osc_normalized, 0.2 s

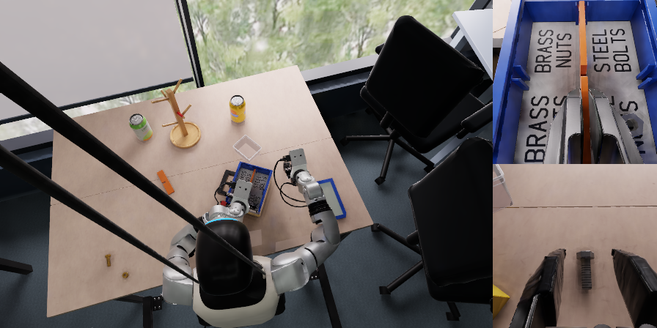R 410 -236 52, 81 11 -58, 14 -99 -1, 37. L 308 -64 62, 72 -32 -62, -41 -91 -1, 5. Camera -87 -39 1041, 46 -3 -89, -11 -99 -2

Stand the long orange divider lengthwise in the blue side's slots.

[0.000, 0.000, 0.000, 0.000, 0.000, 0.000, 0.08, 0.003, 0.000, -0.024, 0.000, 0.000, 0.000, 1.00]
